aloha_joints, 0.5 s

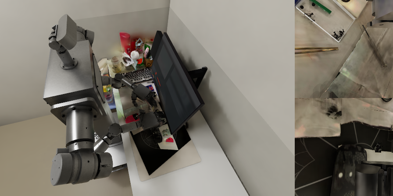R joints -135 111 -145 112 60 31 73, 339 -118 42, 10 24 -97, -90 43 1, 97, tips -60 -40 150, -90 -152 147, -65 -169 144, -6 -90 64. L joints -60 -112 -89 101 -72 -53 -72, 319 34 31, -22 -12 -97, 90 -41 -15, 98, tips -59 60 142, -81 170 130, -60 196 128, -11 105 32. Camera 181 -537 973, 16 55 -82, 96 -28 0
[-1.045, -1.960, -1.554, 1.758, -1.258, -0.920, -1.261, 0.76, -0.059, 0.060, 0.142, -0.081, 0.170, 0.130, -0.060, 0.196, 0.128, -0.011, 0.105, 0.032, -2.353, 1.938, -2.534, 1.958, 1.054, 0.534, 1.276, 0.78, -0.060, -0.040, 0.150, -0.090, -0.152, 0.147, -0.065, -0.169, 0.144, -0.006, -0.090, 0.064]

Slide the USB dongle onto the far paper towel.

[-0.997, -1.965, -1.573, 1.812, -1.295, -0.895, -1.255, 0.77, -0.059, 0.061, 0.142, -0.081, 0.169, 0.130, -0.060, 0.196, 0.128, -0.011, 0.105, 0.032, -2.309, 1.955, -2.477, 1.962, 1.286, 0.406, 1.075, 0.90, -0.060, -0.035, 0.151, -0.094, -0.158, 0.147, -0.070, -0.177, 0.144, -0.006, -0.090, 0.064]
